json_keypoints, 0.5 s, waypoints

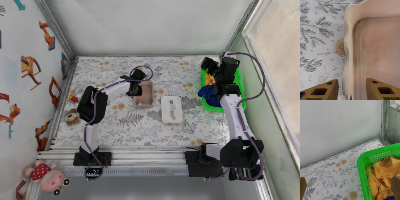R 404 -346 316, 92 -15 -36, -26 -93 -26, 93. L 403 86 46, 37 0 -93, 1 -100 1, 30. Camera -164 -1 952, 49 -1 -87, -1 -100 1
{"right": {"points": [293.8, -328.0, 359.9, 418.6, -293.5, 331.2, 389.6, -398.5, 301.4]}, "left": {"points": [359.1, 86.2, 157.3, 403.4, 60.8, 45.9, 403.1, 110.8, 45.6]}}

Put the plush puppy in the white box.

{"right": {"points": [293.7, -327.9, 359.9, 418.6, -293.5, 331.4, 389.6, -398.5, 301.5]}, "left": {"points": [352.5, 104.6, 237.0, 394.5, 59.1, 124.5, 392.6, 150.7, 123.9]}}
